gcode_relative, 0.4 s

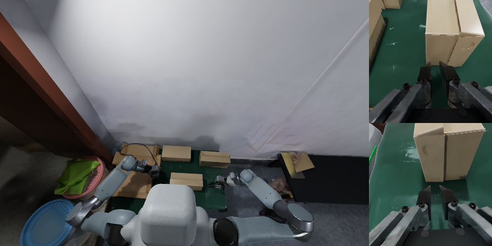R 304 -238 60, -4 78 -62, 100 0 -6, 15. L 361 101 94, 0 -77 -64, -100 -3 4, 13. Camera -42 -33 1224, 63 0 -77, 3 -100 2

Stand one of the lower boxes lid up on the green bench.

T1 G91 G1 X12.0 Y-45.9 Z0.3 A-2.4 B-1.3 C-0.4 S14.8
T2 G91 G1 X32.8 Y-27.0 Z38.7 A3.4 B-4.6 C6.4 S13.7
